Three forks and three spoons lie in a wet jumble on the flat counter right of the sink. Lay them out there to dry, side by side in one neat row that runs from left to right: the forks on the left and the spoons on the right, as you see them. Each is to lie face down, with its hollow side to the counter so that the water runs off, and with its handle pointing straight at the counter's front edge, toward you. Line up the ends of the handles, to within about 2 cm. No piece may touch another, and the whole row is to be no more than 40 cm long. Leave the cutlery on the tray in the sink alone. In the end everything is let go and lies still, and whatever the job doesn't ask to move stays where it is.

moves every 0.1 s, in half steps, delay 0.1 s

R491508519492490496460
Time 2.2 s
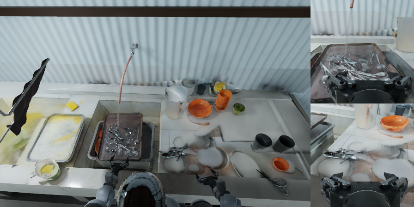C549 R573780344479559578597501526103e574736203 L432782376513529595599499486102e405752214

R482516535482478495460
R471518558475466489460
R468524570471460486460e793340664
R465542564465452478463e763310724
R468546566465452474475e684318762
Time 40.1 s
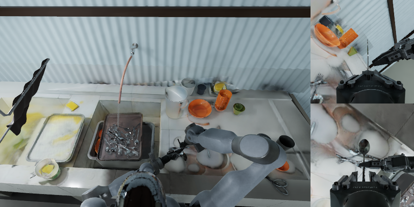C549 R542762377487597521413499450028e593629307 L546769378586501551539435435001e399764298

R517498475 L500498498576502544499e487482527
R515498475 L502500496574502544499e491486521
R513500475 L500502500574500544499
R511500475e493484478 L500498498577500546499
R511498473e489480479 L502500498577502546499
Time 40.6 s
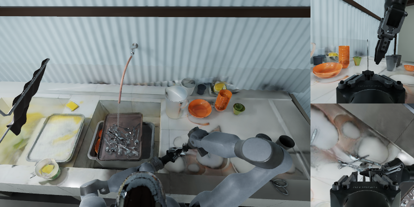C549 R546762371487597521413499450028e592626302 L546769379586501551551513415001e396758306

R515500475 L502498496576502544499
R513502475 L500500500576500544499e495480526
R507510484 L500504498575500546499e495480524
R502518492e494500506 L502502498575500546499
R498528500e491506525 L500498498576502544499
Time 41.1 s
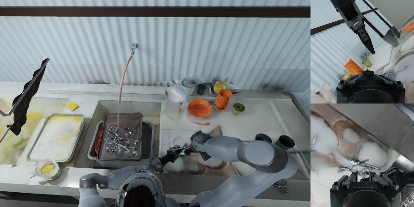C549 R549763367487597522413500450028e592624300 L546769379586501551528583451001e394751315

R496536502 L500498496576502544499
R496532504 L500502500564500539499
R496526508 L502502498554502533499
R496514506 L502502496529502518499
R498504504 L502502498506500504499e500504496
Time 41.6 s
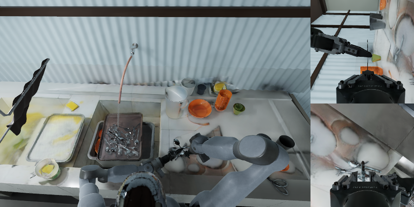C549 R548771367487597521413499450028e591626306 L546768379586501550499600500001e394744323

R498498506 L502504498e501512490
R498498506 L502504496
R498498504
L502500496
L502500496
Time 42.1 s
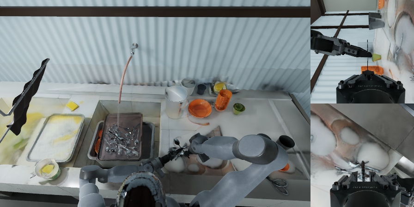C549 R548770367487597521413499450028e590627306 L546769378586501551499600500001e394744322

hold
hold
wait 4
R500500500500500500472
R500502500500500500472
R500502500500500500483
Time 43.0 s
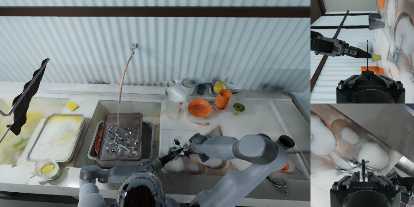C549 R548770367487597521413499450008e590627306 L546769378586501551499600500001e393745322

R500500500500500500493
R500500500500500500493
R500500500500500500493
L492500496500500500540
L483500491500500500540
R502500502 L455502476500500500532
L434502464500500500513
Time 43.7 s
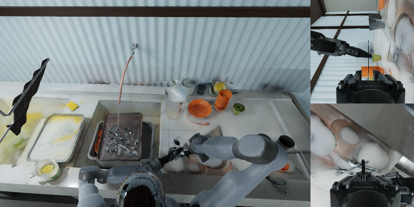C549 R548770367487597521413499450008e591627306 L542768376586500550499600500038e389743319

R516504507 L415502453496496500500
R531506512500502500493 L409496449494494496500
R565522521498512500493 L403496445490490493500e421484418
R587536525496520498493 L399496449488488493500e423482410
R608552526494526496493 L397494449487486491500
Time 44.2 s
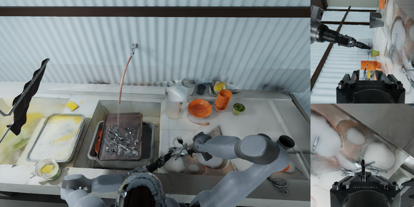C549 R559774372489597521410500456008e594631307 L518769364583501556503600494041e371737305

R614558526494530498493e539548516 L395490454487486491500
R619562524494532498493e543554516 L397494449488486493500
R622562525494532498493 L397492449488486493500
R622562525494530498493 L399496449487486491500e448438425
R622562525492532498493 L399498451487486491500e454432428
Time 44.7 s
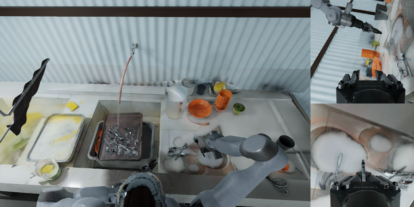C549 R587789378496598518402500480008e601642313 L492766352575500566513598485041e356725287

R620562526492532498493 L414500459490488493500
R620560528494530498493 L428498466492490494500
R599558523496526500493 L461500482496496496500
R583558520496520500493 L488502493
R547556511498512500493
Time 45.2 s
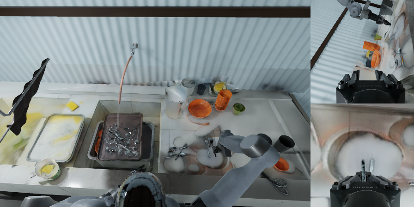C549 R612804384500599513400499503008e605656320 L478765346571501571519596480041e350714278

R524552507 L496502502
R504544500 L496502502
R502536498 L496502502
R498524500 L496502500
R498516500e491508515
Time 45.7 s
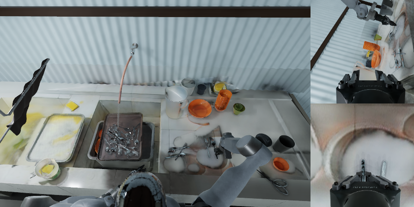C549 R616814384501599513400500506008e605664324 L478766346571501571518596481041e350714278

R498506502e491502511
hold
R502502496
R502502496
R502502498
hold
R502502496
R500502496
R500502496
R500500496498500500514 L500500500487498487500
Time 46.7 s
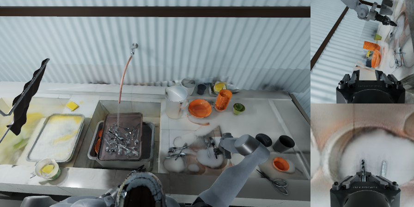C549 R615814385500599513400499506008e604664325 L478766346571501571518596481041e350714277

R500498496498500500510 L500500502473498473500
R500480498500500500508 L504500500462500462500
R502462498 L504494500457500454500
R478444505500510500500 L502496498453500450500
R456438510500520500500 L500498500453500450500
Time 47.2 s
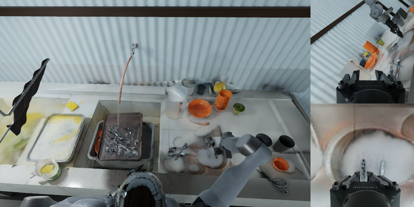C549 R615808384501599512400500510016e602660325 L478766346570501571549571450041e350714277

R415450517500532500500 L500498500453500452500
R385464522498544502500 L500500500453500452500
R363474523498546502500 L502498500453500450500
R365476525498548500500 L502498500453500452500
R363486521498550502500 L504498500453500452500
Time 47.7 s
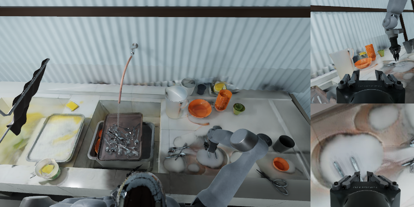C549 R589799389506599509413500550016e594654329 L477766346570501572571516431041e349713277

R367494521498550502500 L504496498453500450500
R367506519496550502500 L504494498455500450500e499504490
R365514523498550502500e455538549 L502496500455500452500e499506488
R369520525500550502500e456548546 L502498500453500450500
R367522523500550504500 L504496500453500450500
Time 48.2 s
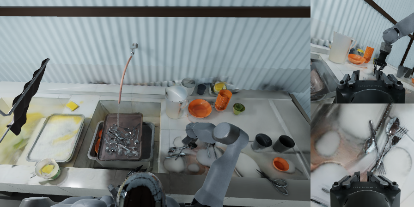C549 R557802393508600504448501585016e581658340 L477767346570502572564453439041e349713276

R387518522500540504500 L504494500455500450500
R407514519500534502500 L504492500455500450500
R453506513500518502500 L504494500455500450500e501512480
R478500507 L506496498455500452500e503514476
R498496506 L502498498462500458500
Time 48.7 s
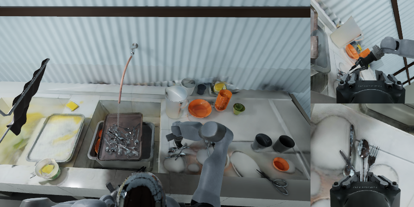C549 R539805396507600502469501595016e573665347 L477767346570502572533410470041e349714275

R498496504 L502494500468500466500
R498496502e510508497 L502496500483500483500
Re510508497 L504494498498500494500
L504494498
L504496500
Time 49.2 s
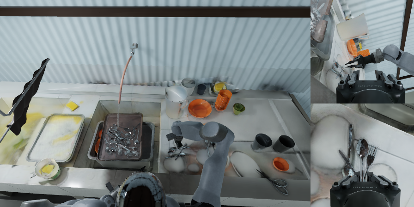C549 R539805397507600502469500595016e574666346 L477766346570502572519403483041e350715273

L504496500
hold
hold
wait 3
R500506500
R500510500
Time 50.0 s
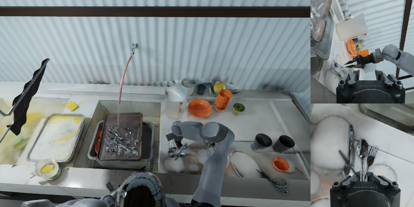C549 R539805396506600502469500595016e574666347 L478766346570501572519403483041e350715273

R502510502
R502510506
R500510506
R500512504
R500512504500498500500
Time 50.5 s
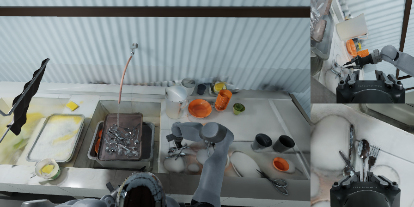C549 R539808396506600501469501595016e574668347 L478766346570501572519403483041e350715273

R500512504
R500510504
R500512504
R500512504e506516502
R500512504502498498500e508518502
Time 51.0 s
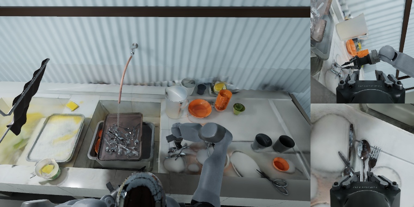C549 R539811396507600501468501595016e574671348 L478766346570501572519403483041e350715273

R500512502
R500512502
R502510504
R500510506
R500512506
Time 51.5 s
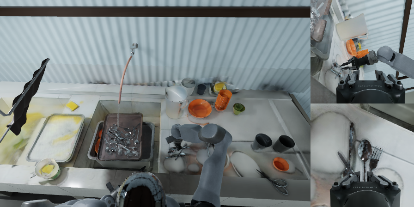C549 R540813395507600501468501595016e574674348 L478766346570501572519403483041e350715273

R498510506
R498504504
R498500506
R498500504
R498500504
R498500504
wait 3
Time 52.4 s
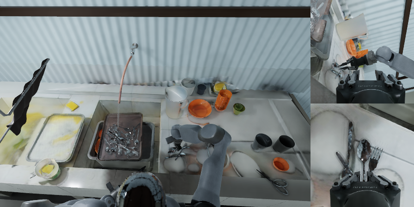C549 R539815396507600502468501595016e574675349 L478766346570501572519403483041e350715273

hold
hold
R500500500500500500484
R500500500500500500484
R500500500500500500491
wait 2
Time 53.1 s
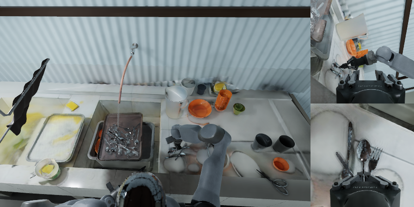C549 R539815396507600502468501595004e574673348 L478766346570501572519403483041e350715273

hold
R502480500
R502462500
R504440494500486500497 L502500500
R505432486500474498497 L504500502
R508432471502452496497 L529502512498506498500
R510438459504432494497 L553504523496512496500
